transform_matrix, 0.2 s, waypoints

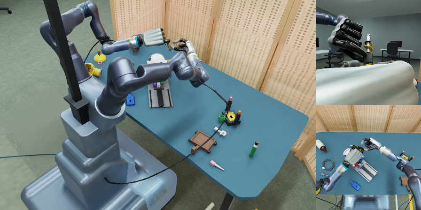R 526 32 290, -35 91 21, 94 35 2, 34, tips -11 90 121, -27 118 148, -30 77 98, -43 78 81, -58 81 72. L 504 67 299, 82 -11 -56, 26 -80 54, 23, tips -3 92 116, 15 111 146, 17 78 90, 32 83 76, 51 85 69. Camera -399 -758 994, 52 50 -69, 70 -71 1
right matrix: 0.056 0.937 -0.346 0.526 -0.206 0.350 0.914 0.032 0.977 0.020 0.212 0.290; gripper: 0.034; thumb: -0.011 0.090 0.121; index: -0.027 0.118 0.148; middle: -0.030 0.077 0.098; ring: -0.043 0.078 0.081; little: -0.058 0.081 0.072
left matrix: 0.504 0.261 0.823 0.504 0.588 -0.802 -0.106 0.067 0.632 0.538 -0.557 0.299; gripper: 0.023; thumb: -0.003 0.092 0.116; index: 0.015 0.111 0.146; middle: 0.017 0.078 0.090; ring: 0.032 0.083 0.076; little: 0.051 0.085 0.069

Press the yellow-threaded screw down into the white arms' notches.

right matrix: 0.058 0.937 -0.345 0.527 -0.203 0.349 0.915 0.030 0.978 0.017 0.210 0.288; gripper: 0.040; thumb: -0.011 0.091 0.121; index: -0.027 0.117 0.148
left matrix: 0.502 0.257 0.826 0.501 0.587 -0.802 -0.107 0.073 0.635 0.539 -0.554 0.302; gripper: 0.000
